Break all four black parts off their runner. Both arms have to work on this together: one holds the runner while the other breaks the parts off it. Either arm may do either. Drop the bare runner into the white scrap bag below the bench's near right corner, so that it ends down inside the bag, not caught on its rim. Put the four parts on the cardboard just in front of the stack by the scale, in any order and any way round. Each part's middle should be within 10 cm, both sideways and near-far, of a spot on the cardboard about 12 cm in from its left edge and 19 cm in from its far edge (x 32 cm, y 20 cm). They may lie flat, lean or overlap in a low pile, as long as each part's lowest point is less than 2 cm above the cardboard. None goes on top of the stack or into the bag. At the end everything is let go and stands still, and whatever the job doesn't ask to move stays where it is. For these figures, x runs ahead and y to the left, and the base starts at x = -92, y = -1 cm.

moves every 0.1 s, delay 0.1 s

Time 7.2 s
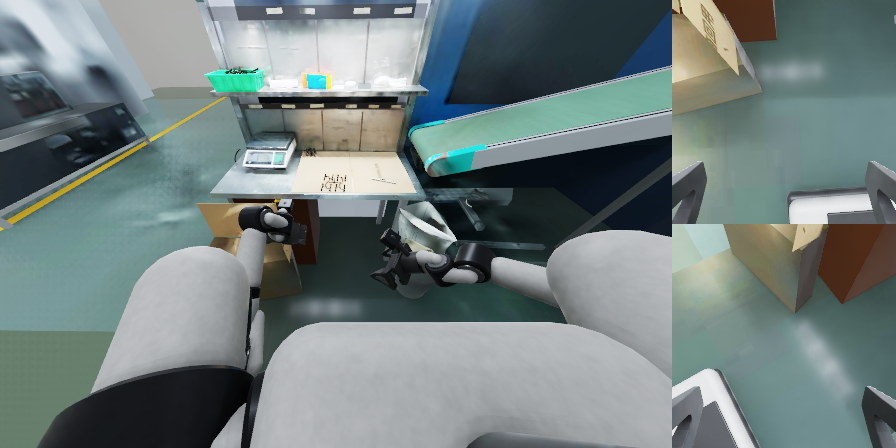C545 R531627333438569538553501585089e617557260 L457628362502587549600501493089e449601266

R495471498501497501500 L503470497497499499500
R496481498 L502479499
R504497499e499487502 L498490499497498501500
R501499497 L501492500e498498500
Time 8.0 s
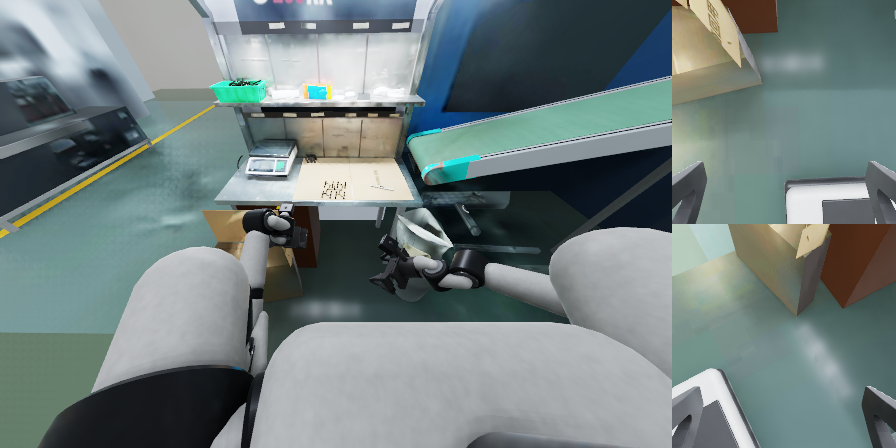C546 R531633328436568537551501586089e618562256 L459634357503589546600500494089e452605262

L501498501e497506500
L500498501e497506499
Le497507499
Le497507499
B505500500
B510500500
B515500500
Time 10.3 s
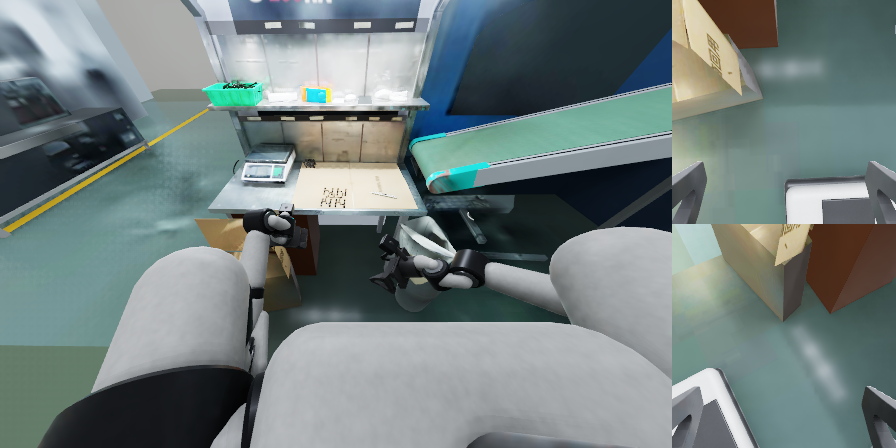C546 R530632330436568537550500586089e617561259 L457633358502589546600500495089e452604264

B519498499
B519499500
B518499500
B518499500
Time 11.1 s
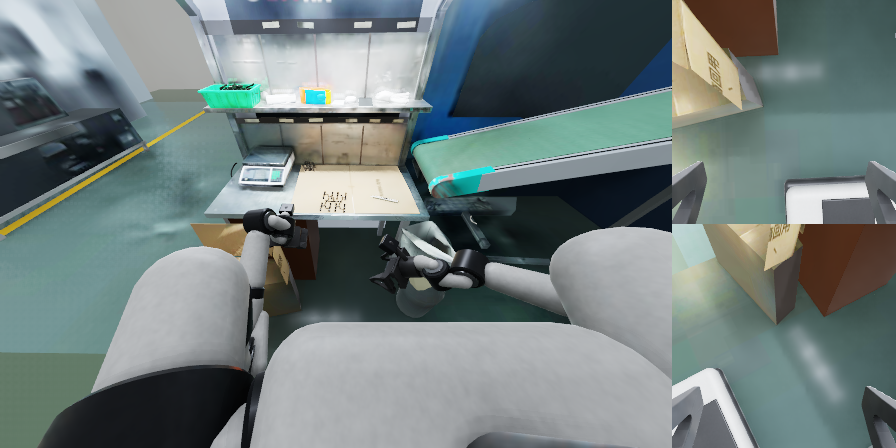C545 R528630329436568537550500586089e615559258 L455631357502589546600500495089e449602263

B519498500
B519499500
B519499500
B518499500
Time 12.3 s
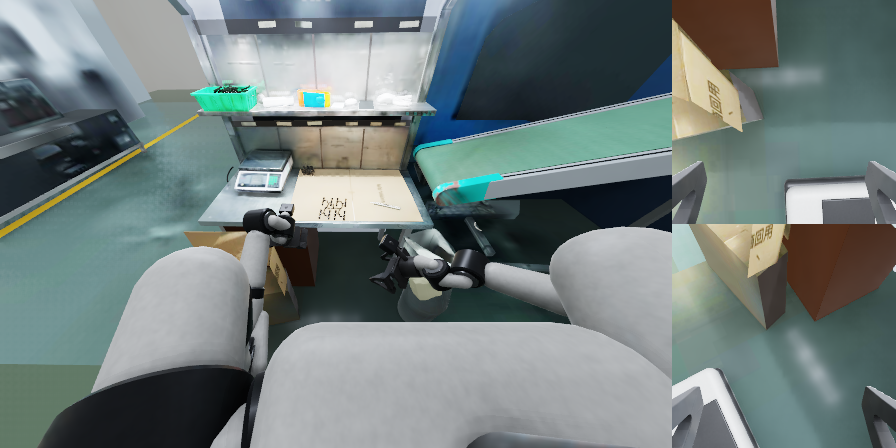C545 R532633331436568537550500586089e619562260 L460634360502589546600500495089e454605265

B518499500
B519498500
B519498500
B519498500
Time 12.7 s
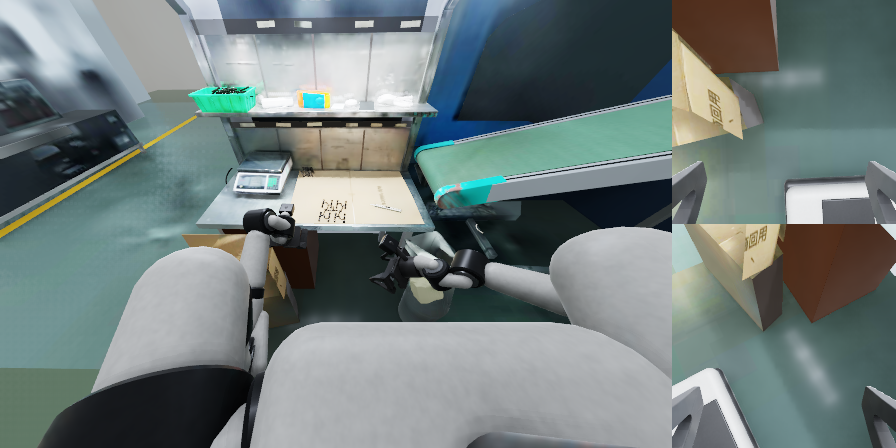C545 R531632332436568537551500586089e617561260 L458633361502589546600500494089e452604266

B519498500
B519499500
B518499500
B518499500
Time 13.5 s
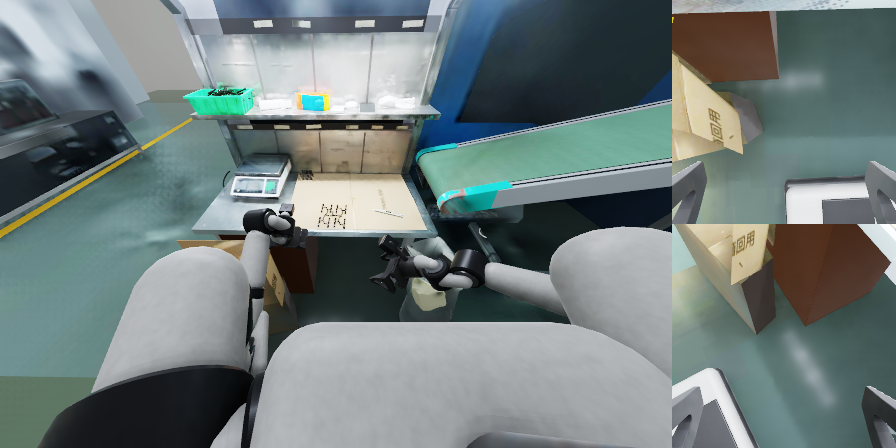C545 R531630331436568537550500586089e618559259 L458631359502589546600500495089e452602264

B519498500
B518499500
B518499500
B518499500
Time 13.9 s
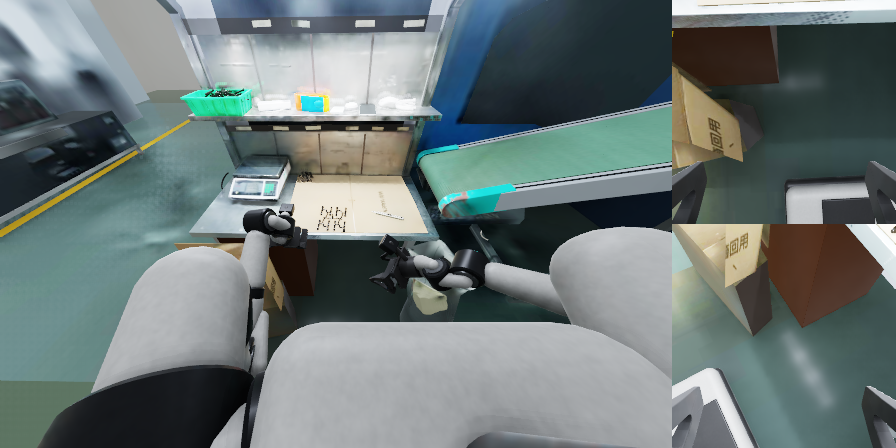C545 R529633333437568537551500586089e615561261 L456634361503589546600500494089e450605266

B519499500
B519498500
B519498500
B519498500
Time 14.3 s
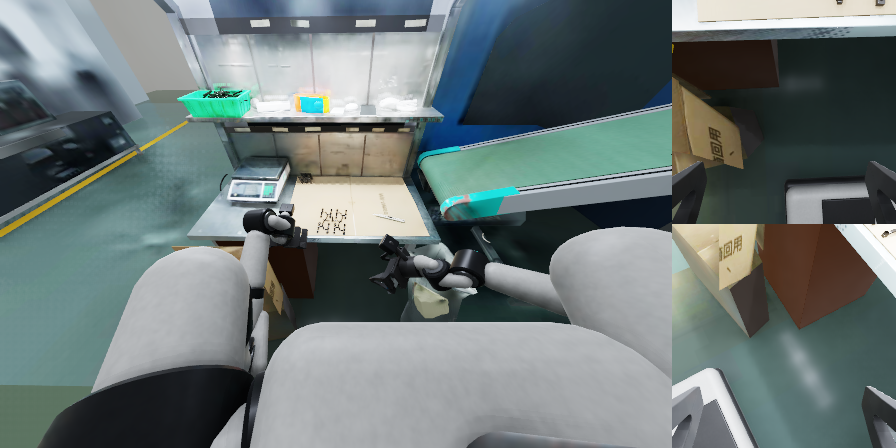C545 R530630333436568537550500586089e618559262 L458631361502589546600500495089e452602266

B519498500
B518499500
B518499500
B518499500
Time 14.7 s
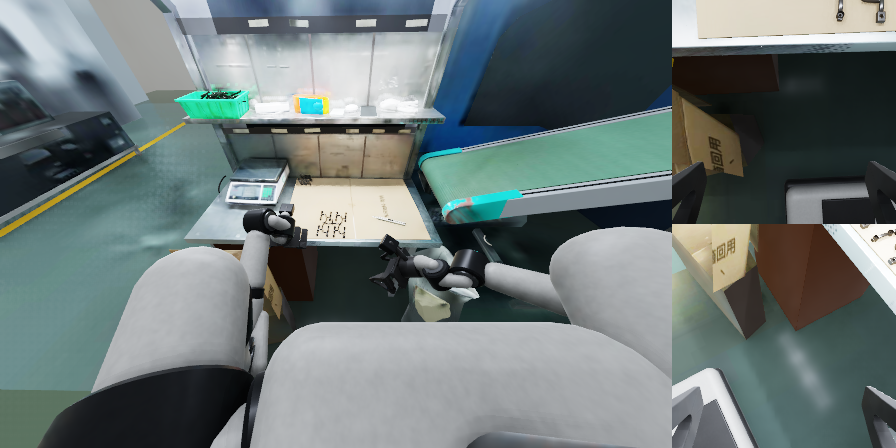C545 R530632333436568536550500587089e618561262 L457633360502589546600500496089e452604265

B519499500
B519498500
B519498500
B519498500
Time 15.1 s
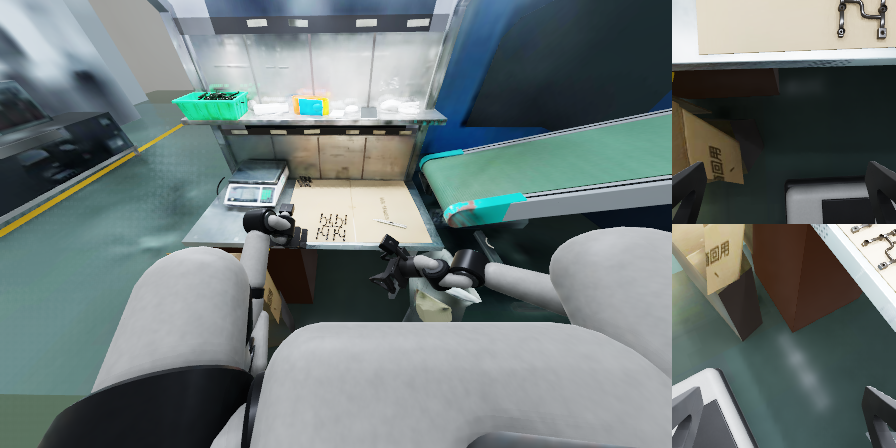C545 R534627334436568537550500586089e621556263 L462628362502589546600500495089e456599268

B518498500
B518499500
B518499500
B519499499
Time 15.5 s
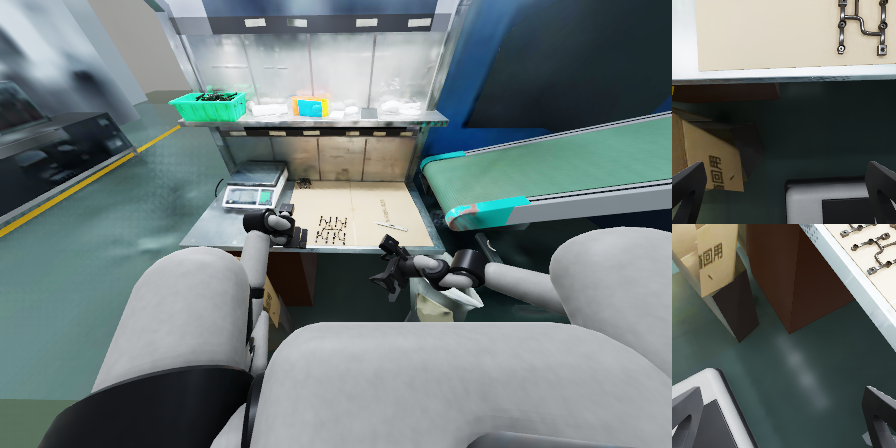C544 R529632336436568537551500586089e616561264 L457633364502589546600500494089e450604270

B519499500
B519498500
B519498500
B518498500
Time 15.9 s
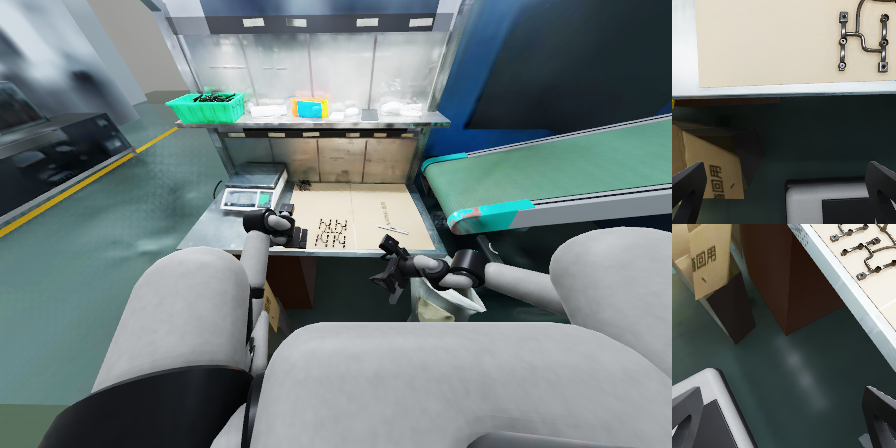C545 R532630333436568537551500586089e619559262 L460631362502589546600500495089e454602267

B518498500
B518499500
B519499500
B519499500
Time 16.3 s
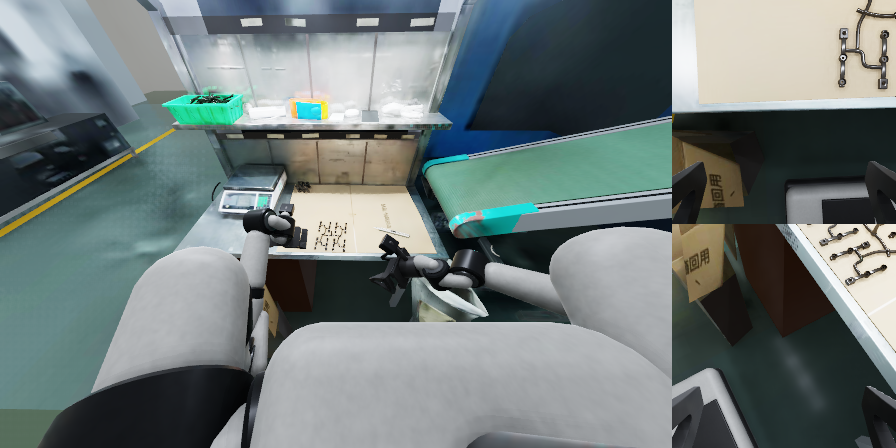C545 R532633332437568538551500586089e618561260 L460634361503589546600500494089e453605266

B519499500
B519498500
B519498500
B519498500
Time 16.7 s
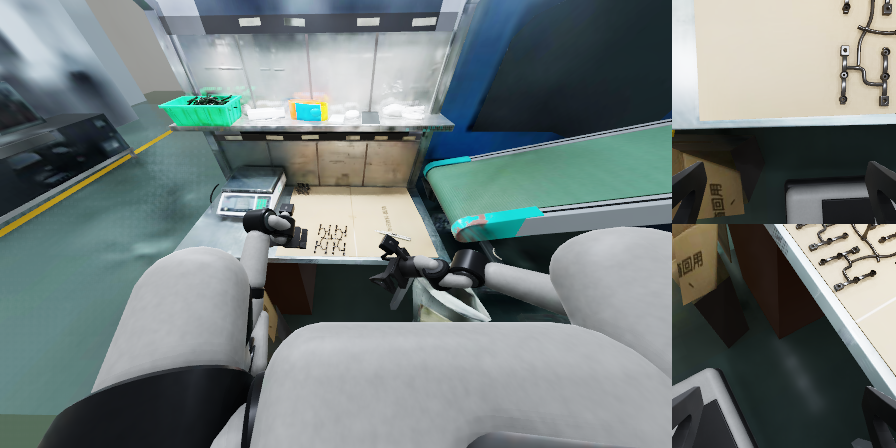C545 R531633334436568537550500586089e618561263 L458634362502589546600500495089e452605268

B518498500
B518499499
B518499500
B519499500
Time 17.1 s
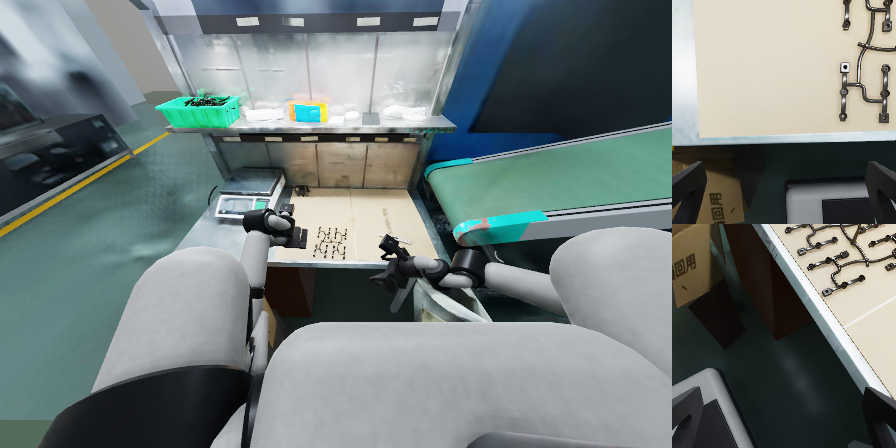C544 R534631333436568536550500587089e621560262 L461632360502589546600500496089e456603266

B519499500
B519498500
B519498500
B518498500
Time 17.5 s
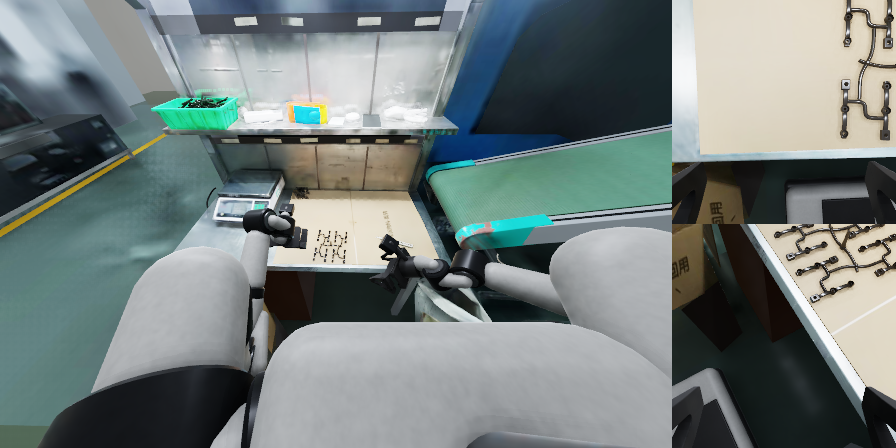C545 R530629328436568537550500586089e617558257 L457630356502589546600500495089e452601261

B518498500
B518499500
B519499500
B519499500
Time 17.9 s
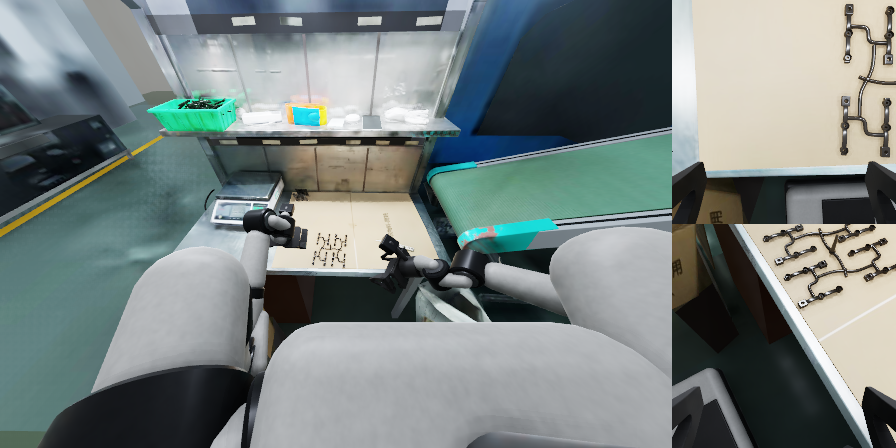C546 R531633331436568537550500587089e618562260 L458634359502589546600500495089e453605264

B519499500
B519498499
B519498499
B518498500
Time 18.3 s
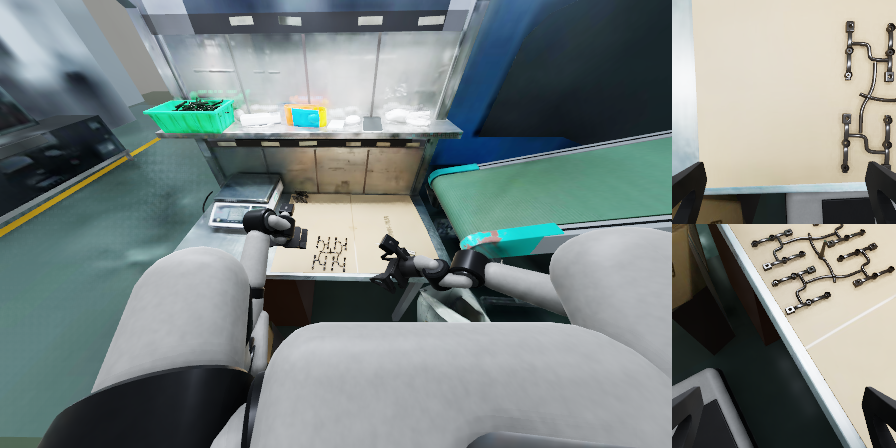C545 R531633333437568537551500586089e618561261 L459634361503589546600500494089e453605267

B518498500
B518499500
B519499500
B519499500
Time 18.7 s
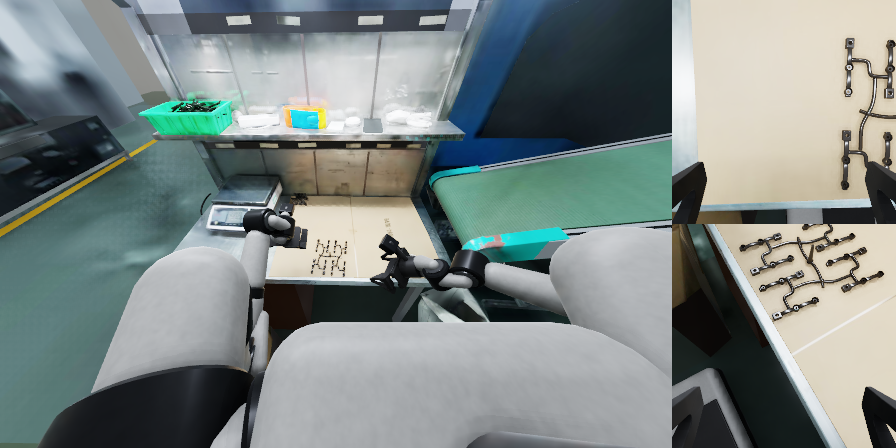C545 R531633333436568537550500586089e618561262 L459633361502589546600500495089e453605266

B519499500
B519498500
B518498500
B518498500
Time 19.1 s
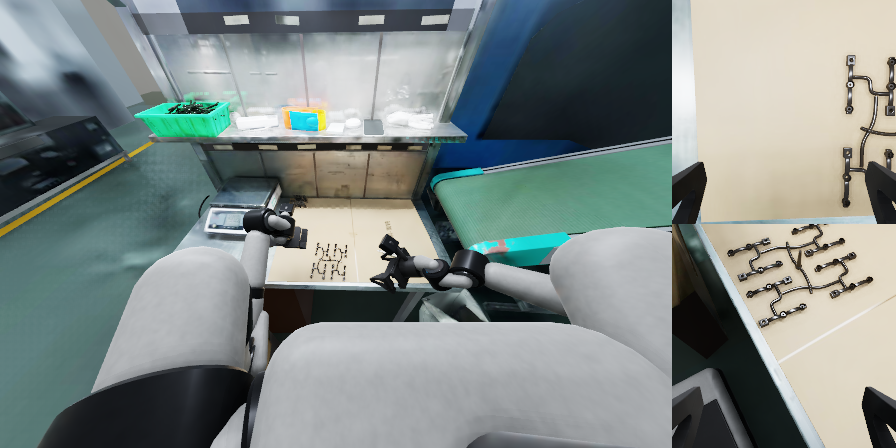C545 R529637335436568537551500586089e616566263 L457638363502589546600500494089e451609268

B518498500
B519499500
B519499500
B519499500
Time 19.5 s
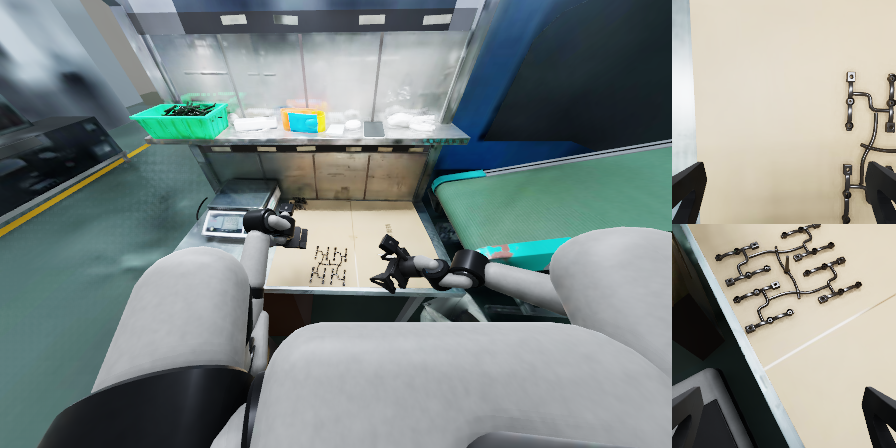C545 R532632331437568537551500586089e618561259 L459633360503589546600500494089e453604265

B519499500
B519498500
B518498500
B518498500
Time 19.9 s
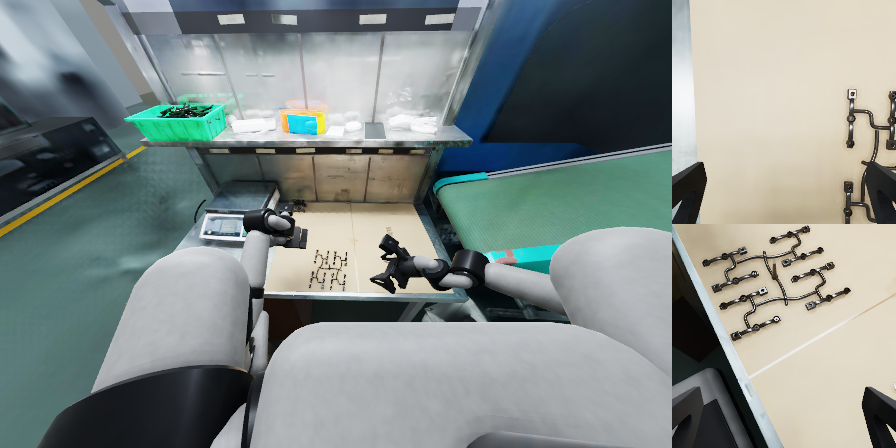C545 R535633332437568538552500586089e621561259 L463634361503589546600500493089e456605266

B518498500
B519499500
B519499500
B519499500
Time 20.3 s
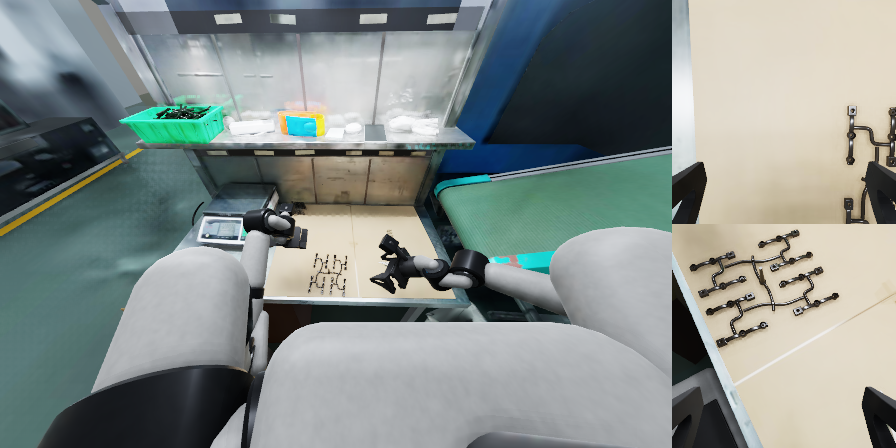C545 R530631334437568538551500586089e616560262 L458632363503589546600500494089e451604268

B519499500
B518498500
B518498500
B518498500
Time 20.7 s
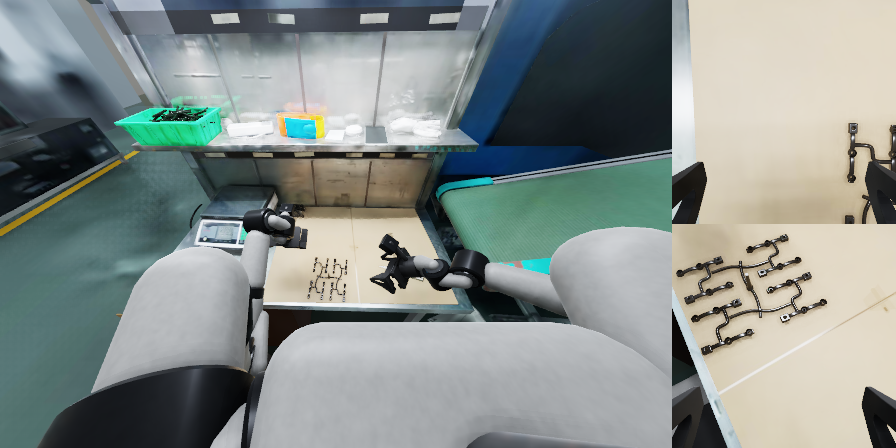C544 R533626334437568537551500586089e619555262 L460627363503589546600500494089e454598268

B519499500
B519499499
B519499499
B514499500
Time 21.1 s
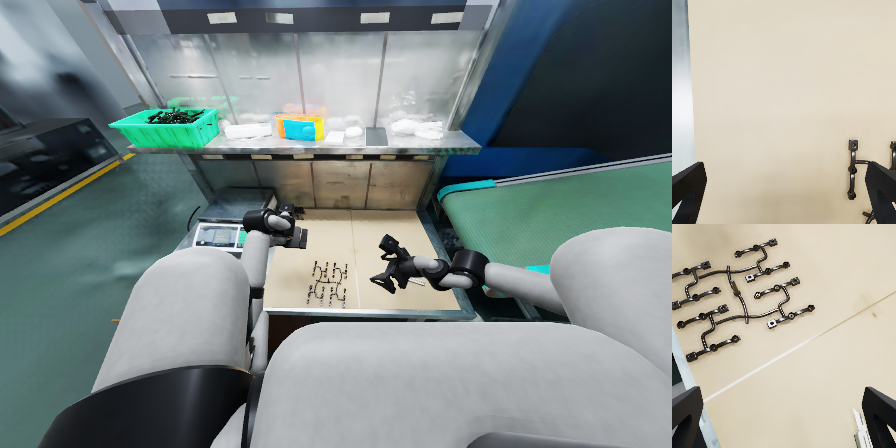C545 R531632332437568538552500586089e617561258 L459633361503589546600500493089e452604266

B509499500
hold
hold
hold
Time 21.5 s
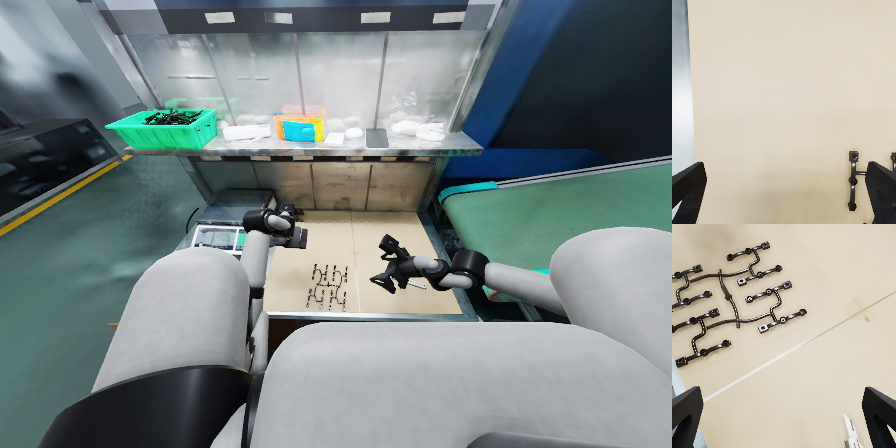C546 R531633330436568537551500586089e618563259 L459634358502589546600500495089e453605263

hold
R487507500500497499460 L496501497501504500460
R474516500500494499460 L492504493501507500460
R470515498499493501460 L491505492501507501460
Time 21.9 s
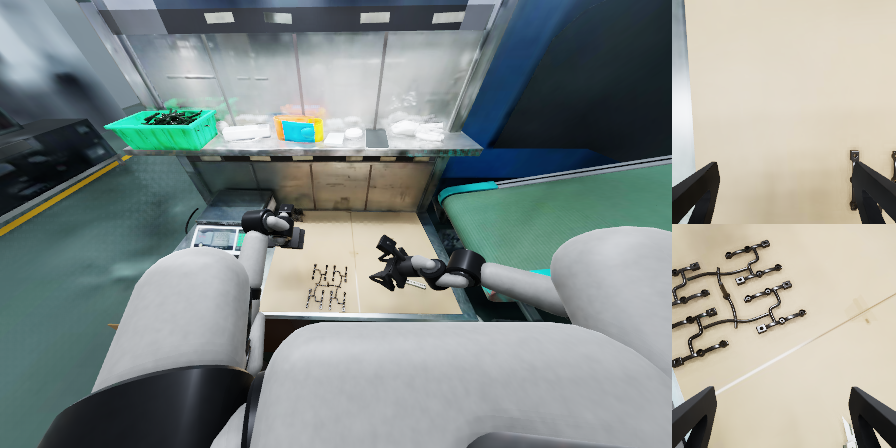C546 R527637331436568535547499588054e616567260 L457635358504588547600500490054e448604262

R470514499499493501477 L491506492500507500476
R470517500500493500492 L492506492500508499492e478491487
R471515499500494501500 L492505492500507500500e481492487
R470513500500494501500e482516513 L491506492501507500500
